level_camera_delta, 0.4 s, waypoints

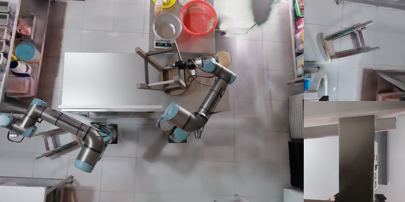R 208 1525 483, -93 37 -2, -37 -93 -1, 45. L -813 1519 68, -20 98 -1, -98 -20 -1, 88. Camera 2736, 4 99 15, 100 -4 0

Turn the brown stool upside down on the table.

R598530501499500528499 L500500500500500500501
